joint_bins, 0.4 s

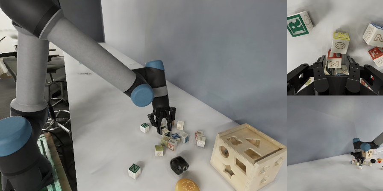R joints -203 -72 115 -139 -109 -105, 520 -161 35, -5 -34 -94, 99 -14 0, 43. Camera 94 -568 495, 54 71 -45, 80 -61 0

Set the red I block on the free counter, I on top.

128 128 127 129 128 129 10
